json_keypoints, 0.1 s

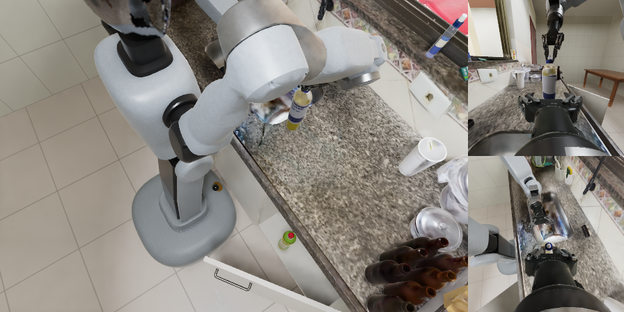R 400 -171 278, 12 46 -88, 96 -27 -1, 22. L 404 -102 177, 0 -98 -18, -100 0 0, 99. Camera -114 -562 999, 24 38 -89, 85 -53 0
{"right": {"points": [385.0, -226.4, 383.7, 379.2, -165.8, 278.2, 420.1, -177.2, 277.9]}, "left": {"points": [403.8, 15.7, 198.5, 344.0, -102.4, 177.3, 463.2, -102.4, 176.9]}}

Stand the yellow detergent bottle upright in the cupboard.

{"right": {"points": [360.1, -236.7, 386.1, 363.9, -179.2, 280.3, 383.2, -184.5, 280.1]}, "left": {"points": [401.5, 74.7, 216.9, 341.0, -43.3, 196.2, 461.3, -43.6, 195.7]}}
